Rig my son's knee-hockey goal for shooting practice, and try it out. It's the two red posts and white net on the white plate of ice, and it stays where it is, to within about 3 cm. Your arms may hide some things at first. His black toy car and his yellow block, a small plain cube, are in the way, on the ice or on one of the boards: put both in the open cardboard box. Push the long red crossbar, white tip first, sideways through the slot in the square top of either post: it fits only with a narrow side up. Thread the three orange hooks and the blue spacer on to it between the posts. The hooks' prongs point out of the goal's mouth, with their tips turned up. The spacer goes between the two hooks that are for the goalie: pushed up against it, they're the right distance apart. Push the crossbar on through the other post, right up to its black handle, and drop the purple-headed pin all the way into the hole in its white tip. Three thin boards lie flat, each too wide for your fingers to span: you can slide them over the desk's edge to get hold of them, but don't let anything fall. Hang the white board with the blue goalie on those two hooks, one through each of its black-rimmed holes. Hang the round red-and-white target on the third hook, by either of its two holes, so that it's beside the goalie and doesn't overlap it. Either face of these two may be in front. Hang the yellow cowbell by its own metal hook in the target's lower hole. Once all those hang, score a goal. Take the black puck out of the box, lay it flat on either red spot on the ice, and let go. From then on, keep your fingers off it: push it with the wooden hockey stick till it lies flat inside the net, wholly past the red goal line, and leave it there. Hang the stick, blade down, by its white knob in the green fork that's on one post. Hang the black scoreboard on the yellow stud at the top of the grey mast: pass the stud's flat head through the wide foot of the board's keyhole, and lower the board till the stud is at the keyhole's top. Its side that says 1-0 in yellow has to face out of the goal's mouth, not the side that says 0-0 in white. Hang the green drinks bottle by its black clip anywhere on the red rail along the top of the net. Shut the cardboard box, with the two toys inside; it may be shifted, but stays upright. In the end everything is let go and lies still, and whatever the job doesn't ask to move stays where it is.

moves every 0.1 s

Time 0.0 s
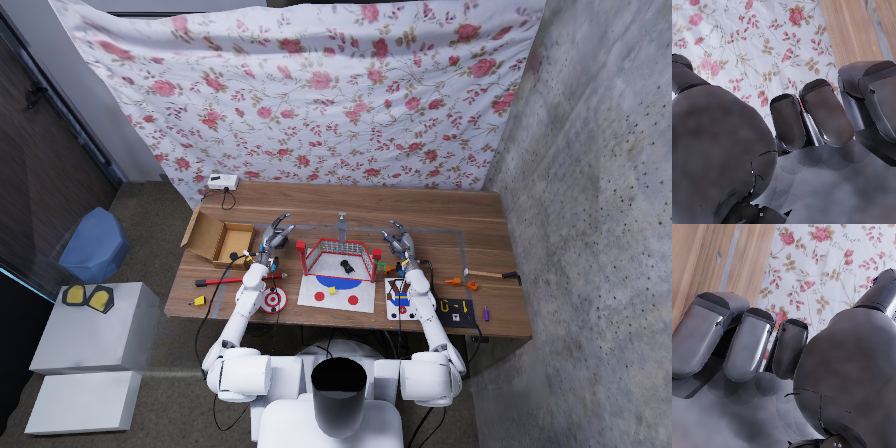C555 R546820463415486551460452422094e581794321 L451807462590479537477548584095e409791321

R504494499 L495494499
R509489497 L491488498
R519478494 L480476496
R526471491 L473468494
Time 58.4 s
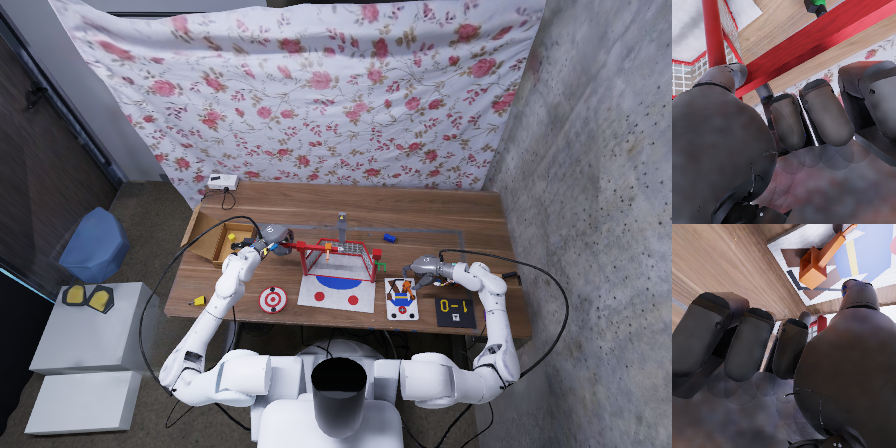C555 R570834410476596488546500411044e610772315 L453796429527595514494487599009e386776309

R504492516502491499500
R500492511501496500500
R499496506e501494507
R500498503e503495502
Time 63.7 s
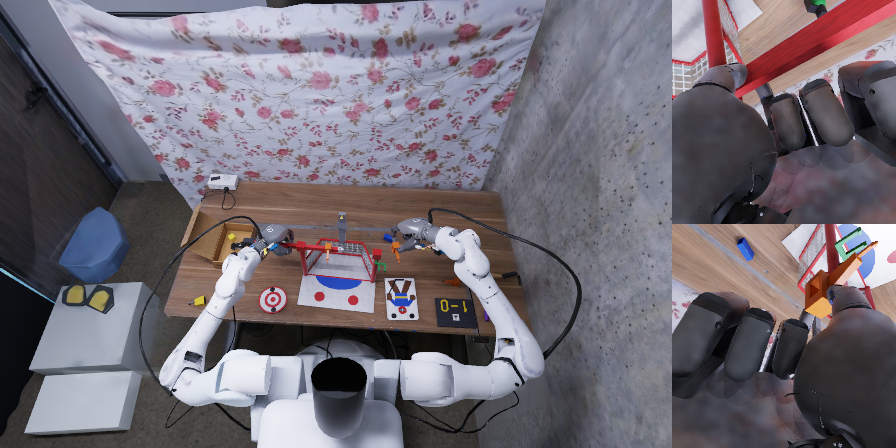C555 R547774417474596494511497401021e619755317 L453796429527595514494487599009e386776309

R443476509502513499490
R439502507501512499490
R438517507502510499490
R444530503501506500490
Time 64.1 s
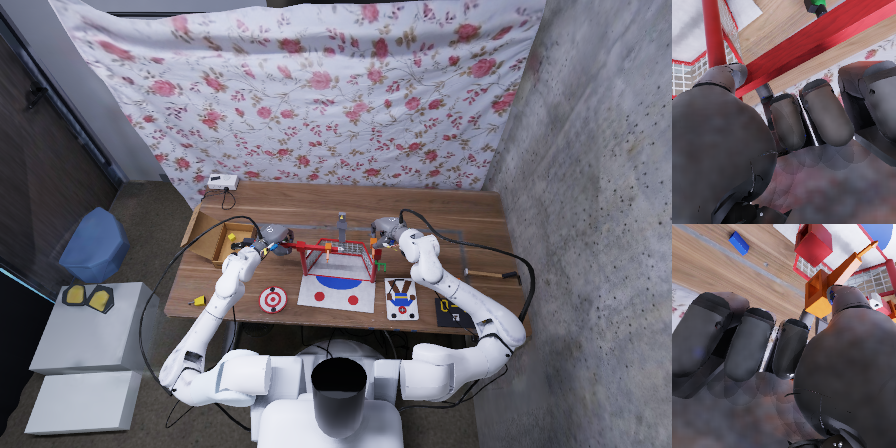C555 R529777422476597500491497400021e613756333 L453796429527595514494487599009e386776309

R450535500500504501490
R461532501500504501490
R465528500499502501490e476511521
R475513501e483504517
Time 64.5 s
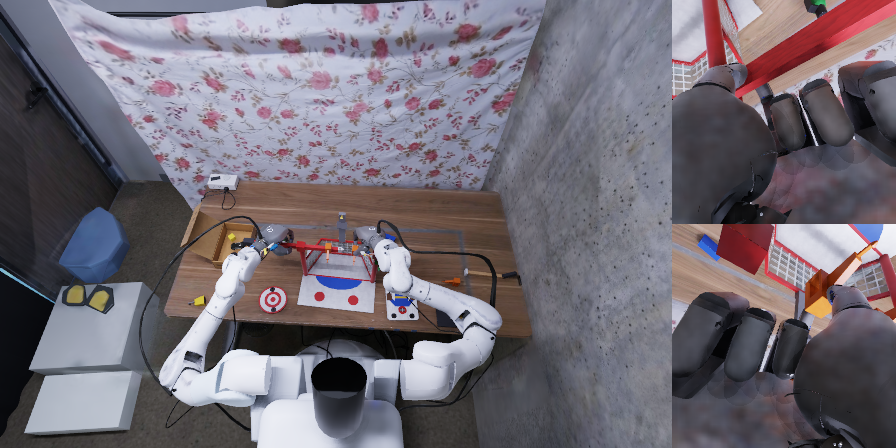C555 R512792422475597500485497401021e602763344 L453796429527595514494487599009e386776309

R483502502
R492495503
R497497501
R500497501
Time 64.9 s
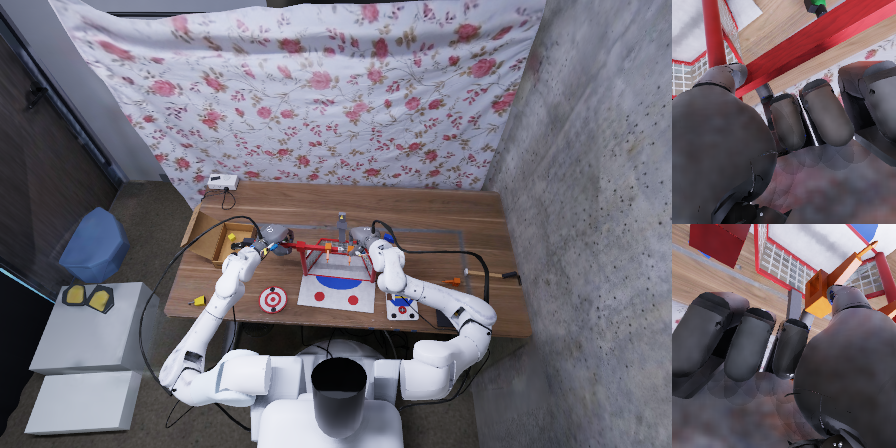C555 R509792423475597501485497401021e599763346 L453796429527595514494487599009e386776309

R500497501
R500497501
R500498501
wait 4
R496500501
R492501502501500499490
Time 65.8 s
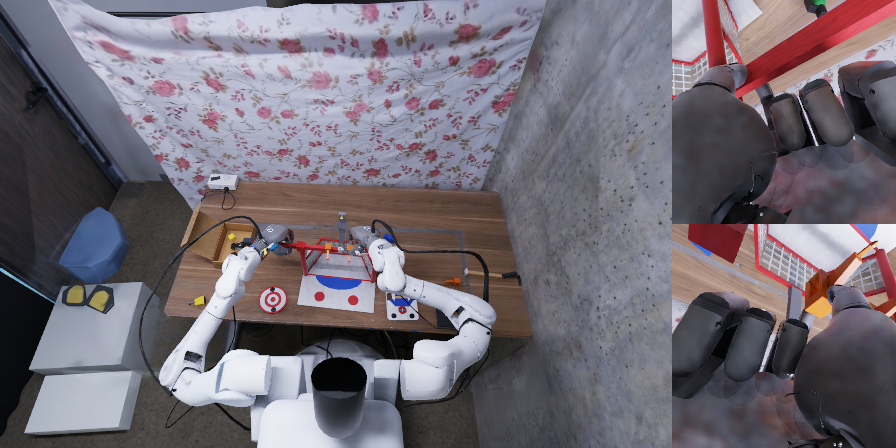C555 R508791423475597502485498401021e599763347 L453796429527595514494487599009e386776309

R493502501
R493502500
R494501501
R494501500
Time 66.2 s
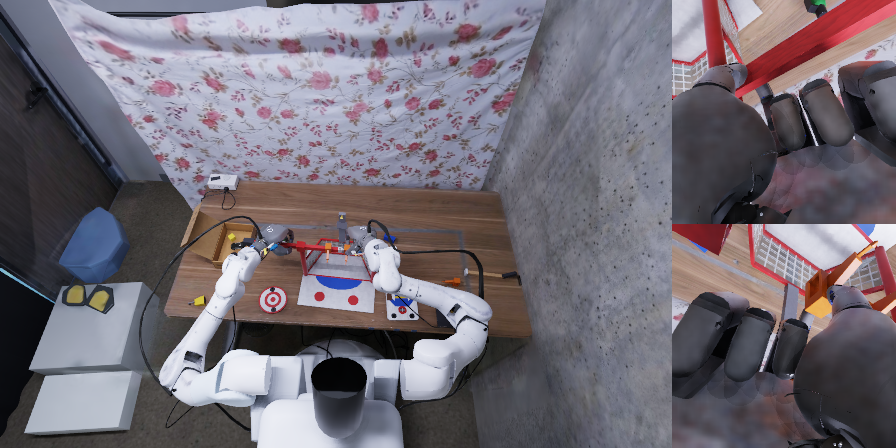C555 R506791424476597502485498401021e597763349 L453796429527595514494487599009e386776309

R493500500
R493501501
R493500501
R496501500
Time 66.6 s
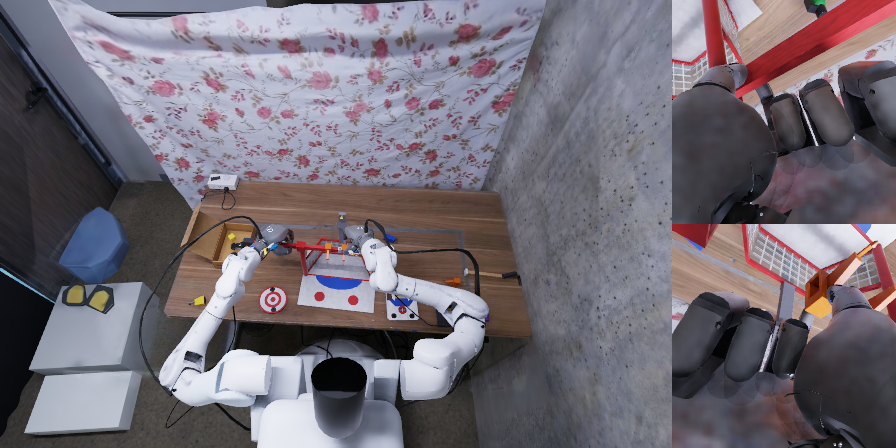C555 R504792424476597502485498401021e595763351 L453796429527595514494487599009e386776309

hold
hold
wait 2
R496500500
R494500501
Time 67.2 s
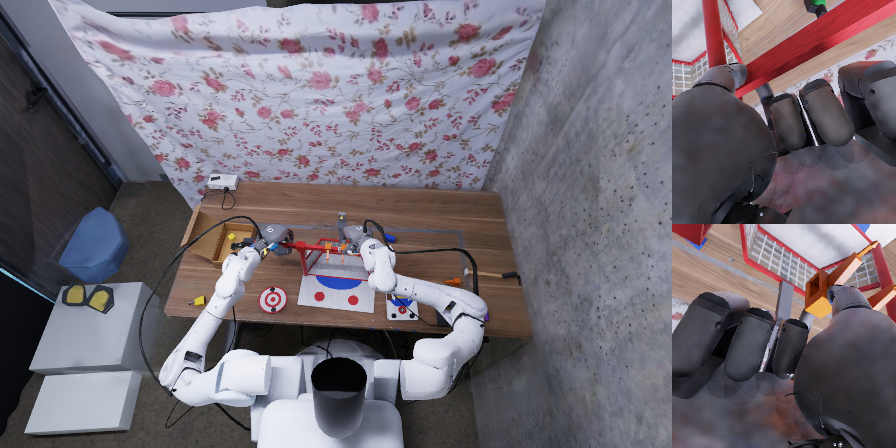C555 R502792424476597502485498401021e594763351 L453796429527595514494487599009e386776309

R492500501
R495500500
R495500500
R494501501
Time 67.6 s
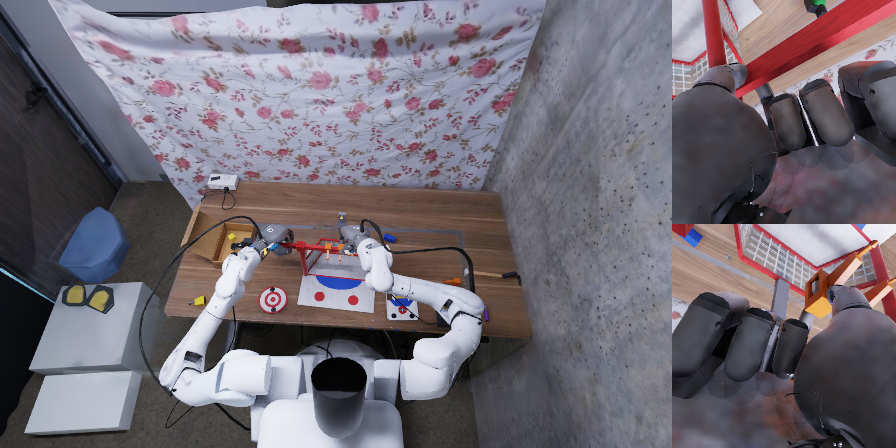C555 R500791424476597502485498401021e592763353 L453796429527595514494487599009e386776309

R493501501
R496501500
hold
hold
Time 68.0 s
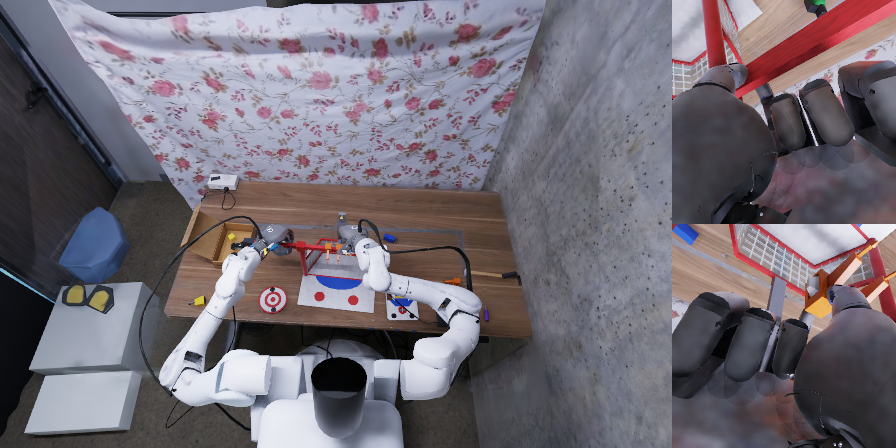C555 R499792424476597502485498401021e591763354 L453796429527595514494487599009e386776309

hold
R500500500500500500520
R500500500500500500520
R500500500500500500515
hold
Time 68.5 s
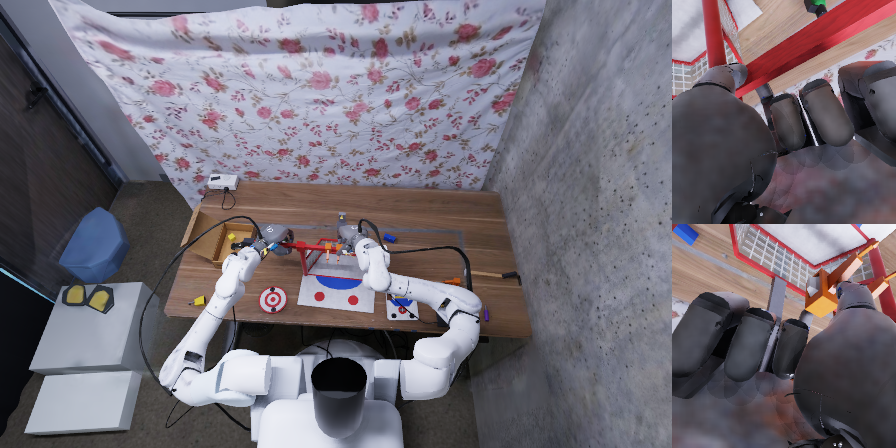C555 R499792424476597502485498401035e591763354 L453796429527595514494487599009e386776309

hold
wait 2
R503491500
R505482500
R516475508501502500500
